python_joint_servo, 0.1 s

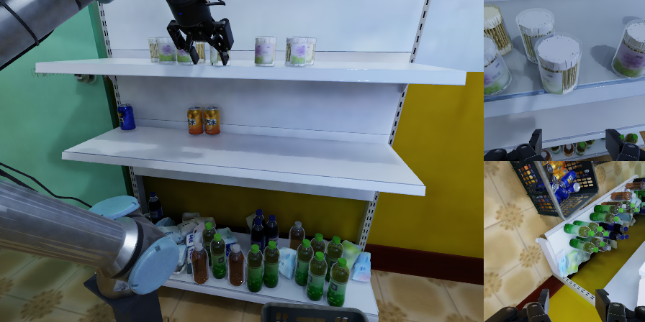R joints 45 -109 126 -92 -51 -41, 411 -466 564, 31 59 -74, 5 77 63, 56. L joints -103 -48 -100 -87 105 -198, 255 363 877, 61 13 -78, 18 -98 -2, 75. Camera -292 -57 908, 78 48 -40, 52 -86 -1
right.servo_j([0.789, -1.901, 2.197, -1.602, -0.882, -0.715])
right.gripper.move(0.056)
left.servo_j([-1.790, -0.829, -1.741, -1.514, 1.830, -3.449])
left.gripper.move(0.075)

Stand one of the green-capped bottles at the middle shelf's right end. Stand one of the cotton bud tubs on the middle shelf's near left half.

right.servo_j([0.879, -1.649, 2.347, -1.559, -0.555, -0.671])
left.servo_j([-2.016, -0.947, -1.561, -1.581, 2.116, -3.751])
left.gripper.move(0.076)
